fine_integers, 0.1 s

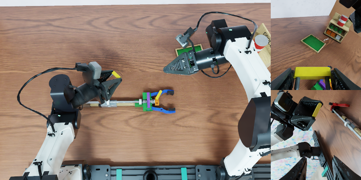R 319 -48 248, -15 94 -31, 35 -24 -91, 31. L 314 127 208, 58 -79 -21, -71 -61 35, 41. Camera 22 31 905, 33 3 -94, 0 -100 -4
31885,-4845,24813,-18314,-4407,-1062,3078,31379,12689,20751,19020,-5543,12795,4122

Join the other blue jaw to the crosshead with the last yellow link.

31376,-4447,24662,-18031,-4380,-961,3208,30597,5903,22402,15901,-10731,14774,0
